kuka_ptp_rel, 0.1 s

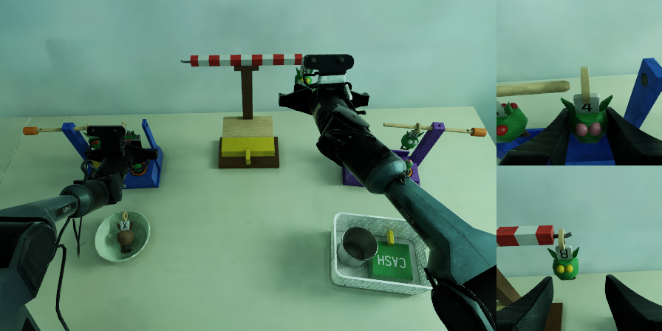R joints 27 105 -89 -58 28 67, 522 -145 303, 91 0 -41, 0 -100 -2, 55. L joints -1 116 -61 -11 -27 11, 537 300 121, 91 5 -41, 3 -100 -6, 36. Camera 16 -12 766, 56 1 -83, 0 -100 -2

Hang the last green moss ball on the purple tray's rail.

R: PTP_REL {A1 0.27, A2 0.40, A3 -0.72, A4 -0.21, A5 0.38, A6 0.22}
R: GRIP(56.2)
L: PTP_REL {A1 -0.01, A2 0.29, A3 -0.15, A4 -0.06, A5 -0.15, A6 0.01}
L: GRIP(25.6)
